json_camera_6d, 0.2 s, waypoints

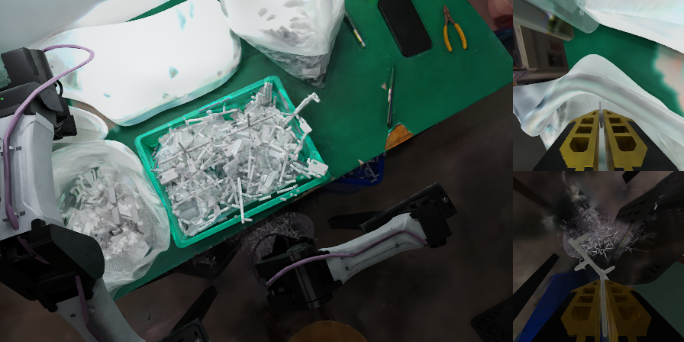R 86 240 1045, -17 11 98, -96 -24 -14, 4. L -462 -87 707, -59 10 80, 78 -18 60, 4. Camera 749, 0 -17 -99
{"right": {"position": [0.086, 0.240, 1.045], "rotation": [-0.217, 0.965, -0.147, -0.961, -0.238, -0.142], "gripper": 0.004}, "left": {"position": [-0.462, -0.087, 0.707], "rotation": [-0.201, -0.979, -0.026, 0.779, -0.176, 0.602], "gripper": 0.004}}

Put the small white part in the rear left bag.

{"right": {"position": [0.102, 0.246, 1.093], "rotation": [-0.192, 0.969, -0.156, -0.977, -0.203, -0.061], "gripper": 0.000}, "left": {"position": [-0.461, -0.089, 0.704], "rotation": [-0.201, -0.979, -0.036, 0.780, -0.182, 0.599], "gripper": 0.000}}
